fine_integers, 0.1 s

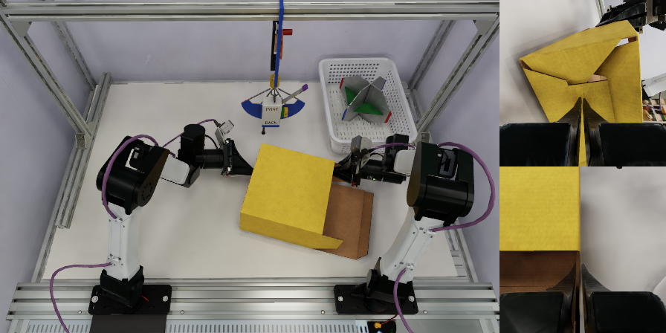R 349 -223 69, 26 95 -16, 96 -27 0, 2. L 347 0 74, 14 -97 -21, -31 -25 92, 0. Camera -167 1 954, 51 1 -86, 0 -100 -1
34864,-22318,6923,-15392,-11742,-13109,242,34718,-16,7358,17880,-1837,3588,0

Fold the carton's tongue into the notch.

34537,-21370,6549,-15264,-12276,-13042,0,33314,-2024,6255,17758,-2099,3175,0
